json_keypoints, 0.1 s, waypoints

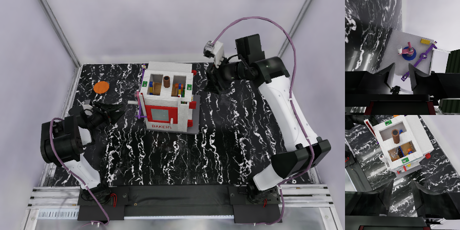R 327 -114 333, 40 69 -61, 87 -50 0, 49. L 361 263 112, 78 -58 -22, 26 -1 97, 39. Camera -183 11 959, 52 1 -86, 0 -100 -1
{"right": {"points": [279.5, -196.8, 405.6, 297.4, -97.1, 332.7, 356.9, -131.6, 332.6]}, "left": {"points": [267.0, 333.0, 138.6, 368.8, 263.0, 141.1, 353.4, 263.5, 83.9]}}

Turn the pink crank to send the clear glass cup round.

{"right": {"points": [280.2, -197.1, 405.3, 298.3, -97.1, 332.9, 357.5, -131.5, 332.5]}, "left": {"points": [262.5, 332.9, 136.1, 363.0, 261.0, 136.7, 346.8, 262.3, 79.9]}}
